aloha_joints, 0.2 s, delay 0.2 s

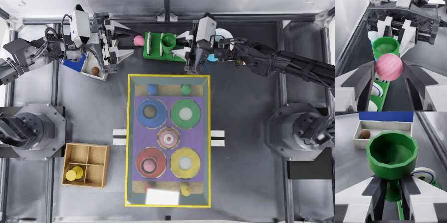R joints -40 10 29 -61 -31 46, 259 -8 184, 17 92 -35, 98 -18 0, 11. L joints 48 -8 37 78 -38 -62, 241 80 266, 17 -95 -26, -98 -17 0, 28. Camera -2 -7 865, 9 1 -100, 0 -100 -1
[0.829, -0.147, 0.654, 1.353, -0.670, -1.079, 0.50, -0.702, 0.171, 0.506, -1.063, -0.533, 0.806, 0.19]

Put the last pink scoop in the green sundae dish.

[0.823, -0.128, 0.649, 1.336, -0.672, -1.072, 0.30, -0.702, 0.171, 0.506, -1.063, -0.532, 0.806, 0.00]
